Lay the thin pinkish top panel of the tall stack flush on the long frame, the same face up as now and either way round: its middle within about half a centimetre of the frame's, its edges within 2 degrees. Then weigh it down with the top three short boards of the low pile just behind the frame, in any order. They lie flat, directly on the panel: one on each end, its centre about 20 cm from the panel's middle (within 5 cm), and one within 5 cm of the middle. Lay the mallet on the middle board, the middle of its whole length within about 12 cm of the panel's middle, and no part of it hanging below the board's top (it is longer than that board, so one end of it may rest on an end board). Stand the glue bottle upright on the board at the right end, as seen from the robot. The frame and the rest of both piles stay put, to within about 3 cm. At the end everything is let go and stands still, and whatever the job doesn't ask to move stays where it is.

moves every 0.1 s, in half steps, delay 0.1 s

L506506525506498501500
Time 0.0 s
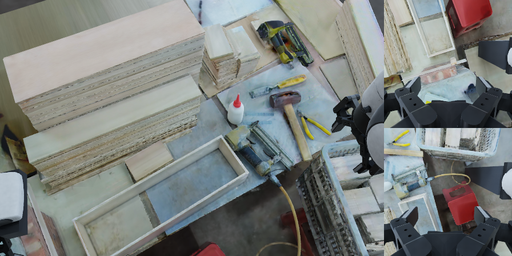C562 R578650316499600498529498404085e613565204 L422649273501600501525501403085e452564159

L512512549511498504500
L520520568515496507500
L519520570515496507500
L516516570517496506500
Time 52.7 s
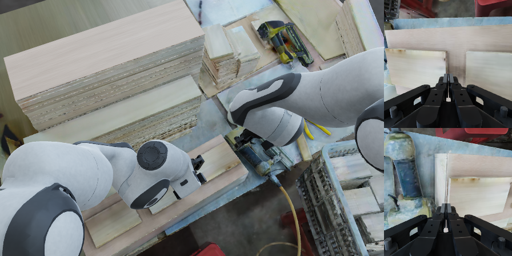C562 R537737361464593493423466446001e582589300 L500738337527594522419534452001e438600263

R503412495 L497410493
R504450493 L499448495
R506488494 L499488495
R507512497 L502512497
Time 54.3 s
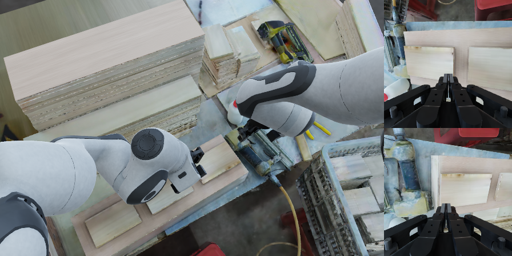C562 R538726361465593492423466446001e583582293 L499726336527594522419534452001e433592257

R534496530513470498540 L462480489500500500540
R552496545513468498540 L444472485500500500540
R555496547510472499540 L441472481500500500540
R543500540508478498534 L458478484500502500534
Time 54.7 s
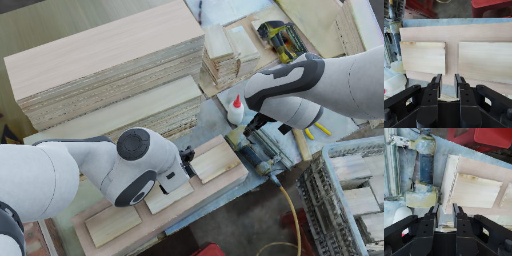C562 R547725369467594494437473427029e586582295 L489722334526594522419534451029e428588254

R540500538508476498526 L458480484498502499526
R542500542509470496518 L454480484498500499517
R538502537507478500509 L456484488500500500509
R541504536507476500500 L457484486
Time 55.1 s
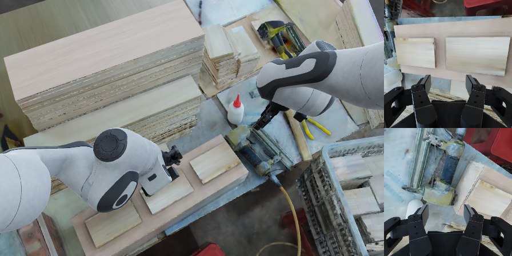C562 R556724377469595494450479416055e589584298 L479718331526594522419534452055e421584248

R542504539511468497500 L460482485
R531502530507480497500 L465486488
R534502530505480499500 L461488488
R536506533511468497500 L466488487
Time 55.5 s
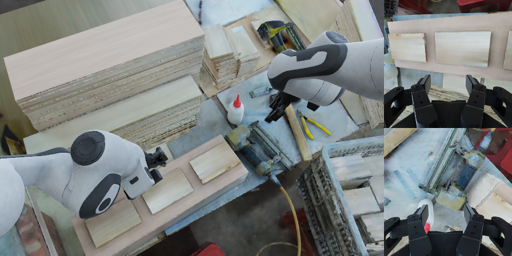C562 R563724383472596494467485407055e593587301 L472716329526594522419534452055e416581243

R546508544511464497500 L451484484
R548508541509464496500 L445486483
R538508537509464496500 L458490484
R532508536509462496500 L463490487
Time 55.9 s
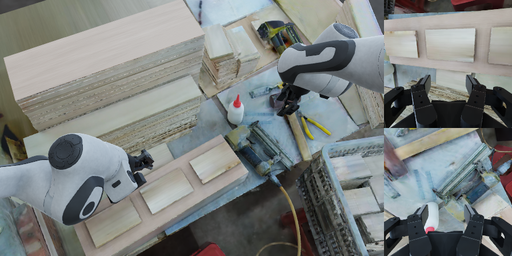C562 R573725392476597496494494400055e596590304 L461713326526594522419534452055e411580238

R532512531509462496500 L462490489
R534512532509464496500 L462492489
R528512526508464498500 L467494489
R524514526508464498500 L468494490
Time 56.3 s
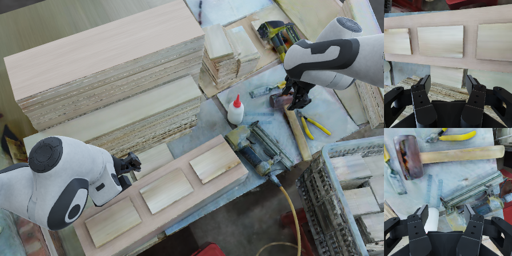C562 R580727397480598496523500403055e599594307 L453712324526594522419534452055e406579233

R522518525508464498500 L470494491
R523520523509462496500 L470494491
R519520519507462497500 L475494492
R516520519507464497500 L476494493
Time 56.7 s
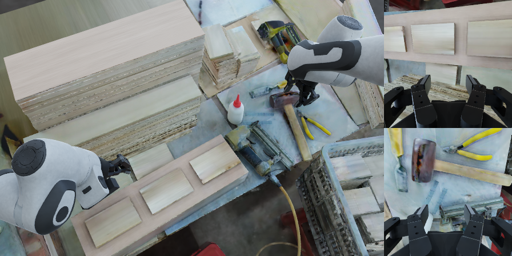C562 R585730402484599496549505413055e601598309 L447711322526594522419534452055e403578229

R516520517507464497500 L476494493
R514522515507462497500 L475496492
R512522514507462497500 L475496492
R512524514507464497500 L476496493
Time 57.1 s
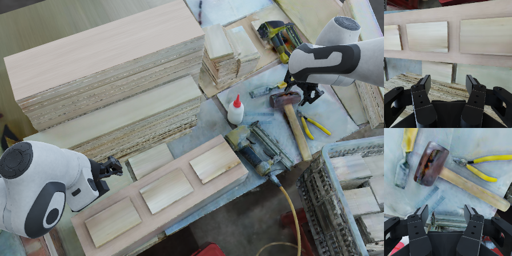C562 R588734405487599496572507431055e603603312 L442711320526594522419534452055e401578226

R511526513507464497500 L475494494
R509526512507462497500 L476496493
R507526511507462497500 L476496493
R508526510505464496500 L478496494
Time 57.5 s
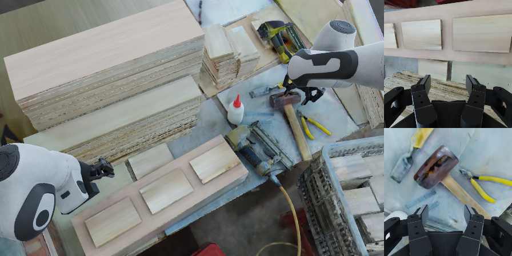C562 R590739407491600498589507455055e605607314 L436710318526594522419534452055e399578223

R508528510505464496500 L477496495
R505528510505462496500 L475496494
R504530509505462496500 L476496493
R505528508504462498500 L478496494
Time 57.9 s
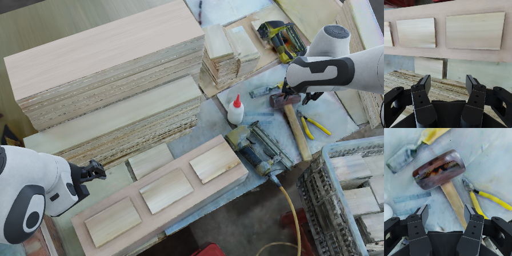C562 R592745408495600498598504482055e605611315 L431710317526594522419534452055e397578220

R503526507502466497500 L480496495
R503522507502472497500 L483496497
R501518505502478497500 L485496498
R500510504502488501500 L494498499
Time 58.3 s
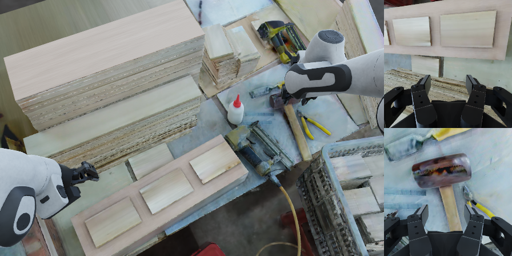C562 R592749408499600499600502505055e606615317 L427709316526594522419534452055e395578217

R502510504502488501500 L496498500
R502512504501484498500 L491498499
R500518504502482497500 L487496499
R497518505501482498500 L487498499
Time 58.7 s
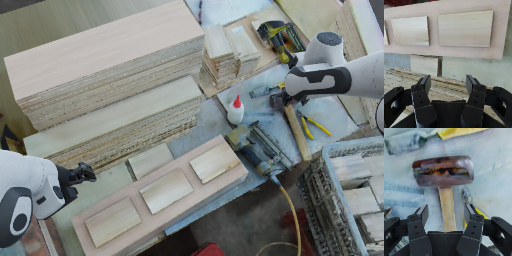C562 R593751409500600499599500516055e607617317 L425709315526594522419534452055e394578216

R500510504502490501500 L496498500
R502502504
hold
hold
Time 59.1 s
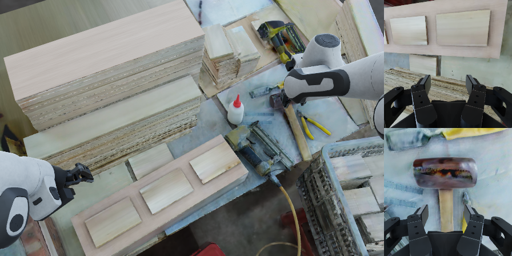C562 R593753409500600499598500520055e607618317 L424709315526594522419534452055e394578215

hold
hold
hold
hold
